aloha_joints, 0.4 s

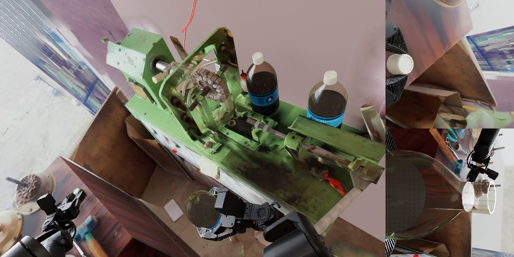R joints -23 -20 53 -99 -6 20 54, 289 172 180, -20 87 -44, 97 22 -1, 86. L joints 16 23 55 -45 23 -4 -23, 127 801 10, 58 62 -52, 73 -68 0, 30. Camera 210 -136 961, 34 49 -80, 49 -82 -30
[0.284, 0.410, 0.965, -0.784, 0.402, -0.067, -0.396, 0.32, -0.399, -0.345, 0.920, -1.734, -0.102, 0.345, 0.950, 0.91]

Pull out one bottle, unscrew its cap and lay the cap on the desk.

[0.317, 0.387, 0.969, -0.858, 0.411, -0.027, -0.385, 0.52, -0.399, -0.345, 0.920, -1.734, -0.102, 0.345, 0.950, 0.48]
